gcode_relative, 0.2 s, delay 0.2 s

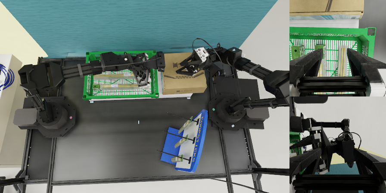R 119 -165 301, -41 90 13, 6 -12 99, 56. L 144 -38 184, 8 -41 -91, -100 -3 -8, 42. Camera -251 1 1032, 33 -1 -95, -4 -100 0

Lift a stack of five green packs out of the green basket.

T2 G91 G1 X24.4 Y9.2 Z-6.6 A5.0 B1.0 C-0.1 S42.4
